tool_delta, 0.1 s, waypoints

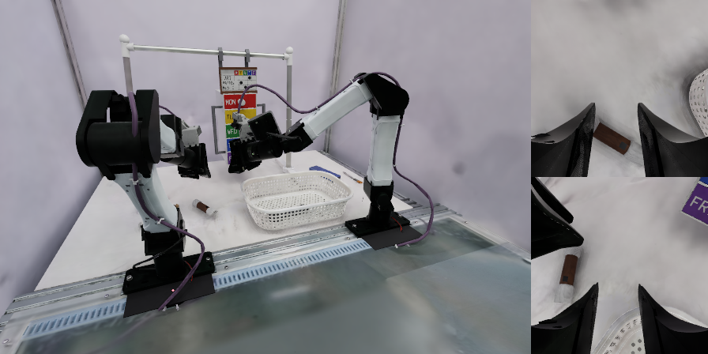R -100 300 766, -73 34 59, 62 -1 78, 37. L -213 330 775, 25 49 84, 97 -18 -19, 39. Camera 456, 0 40 91, 100 0 0

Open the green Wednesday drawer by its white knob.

R514579495509514499501 L561542527520525476501
